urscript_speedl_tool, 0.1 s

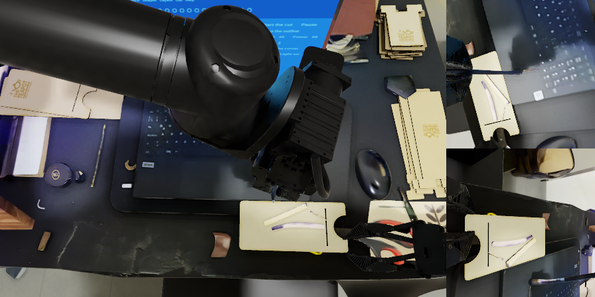R 206 681 -6, -79 61 2, 3 0 100, 25. L 53 537 81, -4 99 -11, 94 0 -34, 8. Camera 716, -5 96 27, 100 6 0

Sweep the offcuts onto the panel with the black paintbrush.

speedl(in_tool([0.000, 0.000, 0.000, 0.00, 0.00, 0.00]), a=5) # right
rq_move(205) # right
speedl(in_tool([0.110, -0.017, -0.014, -0.03, -0.03, -0.10]), a=5) # left
rq_move(249) # left
